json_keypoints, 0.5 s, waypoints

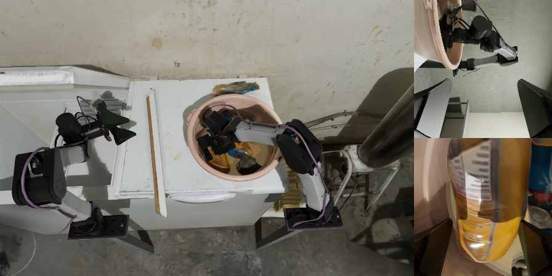R 281 -46 360, 17 31 -94, 49 -85 -19, 86. L 305 271 573, 37 -93 0, 1 0 100, 87. Camera -172 21 1338, 48 -3 -88, -4 -100 1
{"right": {"points": [260.0, -82.7, 472.4, 255.2, -0.6, 370.3, 306.7, -91.1, 350.1]}, "left": {"points": [260.9, 383.1, 573.3, 305.5, 271.5, 626.5, 304.1, 271.3, 519.5]}}

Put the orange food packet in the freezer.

{"right": {"points": [263.6, -77.4, 451.4, 257.6, 2.9, 347.6, 309.2, -89.0, 328.8]}, "left": {"points": [260.9, 383.1, 573.4, 305.4, 271.5, 626.5, 304.2, 271.3, 519.6]}}
